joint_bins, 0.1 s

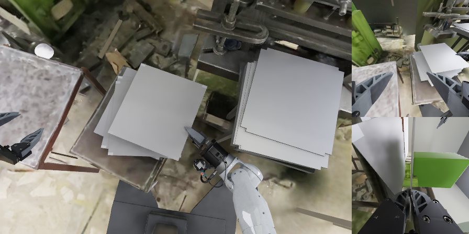R joints -78 -77 65 -49 -99 -35 -45, 463 -11 85, 55 83 -3, 1 3 100, 2. L joints 107 -70 -138 -113 9 38 -75, 357 412 255, 76 -28 -59, -36 -93 -1, 79. Camera 297 -1 837, 25 5 -97, 18 -98 0

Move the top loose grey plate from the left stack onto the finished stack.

116 128 130 113 129 137 131 0 128 128 128 128 128 128 128 255
